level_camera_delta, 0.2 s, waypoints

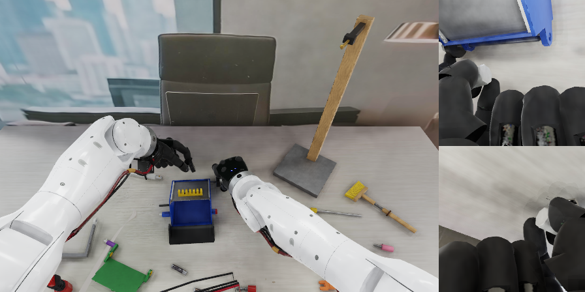R 9 675 492, -35 92 16, 1 18 -98, 12, tips -11 -135 189, -5 -154 187, -19 -117 104, -8 -115 99, 5 -116 88. L -92 615 498, 76 58 -29, -14 59 79, 13, tips -12 145 196, -9 161 189, -13 122 113, 1 121 103, 13 122 90. Camera 695, 0 73 69, 100 0 0

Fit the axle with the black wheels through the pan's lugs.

R495500500500500500488t500500500i500500500r500500500 L499501500501501501487t500500500i500500500
